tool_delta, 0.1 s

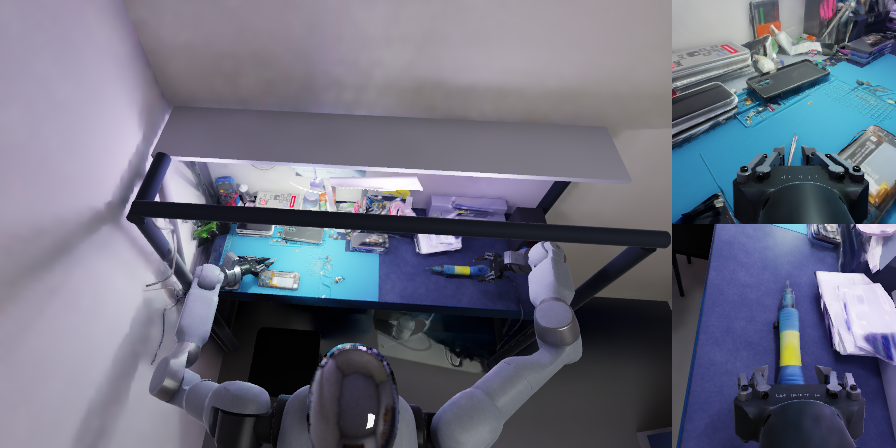R 530 1292 675, -44 84 31, 8 -30 95, 63. L -260 1351 743, 58 58 57, 71 0 -71, 23. Camera 1361, 0 83 56, 100 0 0

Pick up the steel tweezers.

R500500500500500500501 L500500500500500500496
